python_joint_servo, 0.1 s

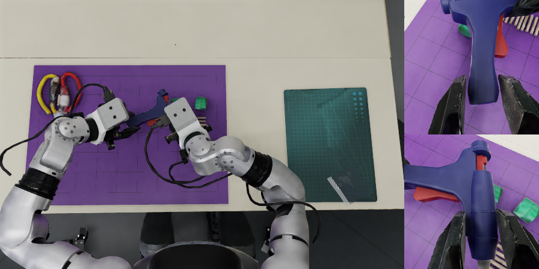R joints -61 -20 42 -4 96 54 -61, 325 39 93, 61 36 -71, 51 -86 1, 25. L joints -55 72 -48 5 -47 26 -50, 320 141 92, 29 -65 -70, -91 -42 1, 29. Camera 149 1 864, 18 -2 -98, -1 -100 2
right.servo_j([-1.060, -0.355, 0.728, -0.078, 1.669, 0.940, -1.062])
right.gripper.move(0.025)
left.servo_j([-0.954, 1.250, -0.841, 0.081, -0.825, 0.450, -0.867])
left.gripper.move(0.029)

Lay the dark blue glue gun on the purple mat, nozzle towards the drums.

right.servo_j([-1.061, -0.356, 0.729, -0.078, 1.670, 0.938, -1.062])
right.gripper.move(0.049)
left.servo_j([-0.954, 1.249, -0.840, 0.082, -0.825, 0.450, -0.868])
left.gripper.move(0.012)
